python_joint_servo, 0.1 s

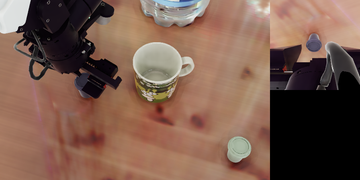R joints -18 112 77 -41 0 0, 385 -125 47, 20 -7 -98, 31 95 0, 60. Camera 67 -312 618, 49 15 -86, 29 -96 0
arm.servo_j([-0.319, 1.948, 1.347, -0.723, -0.004, -0.005])
arm.gripper.move(0.060)

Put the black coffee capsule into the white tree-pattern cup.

arm.servo_j([-0.319, 1.963, 1.353, -0.720, -0.003, -0.006])
arm.gripper.move(0.021)
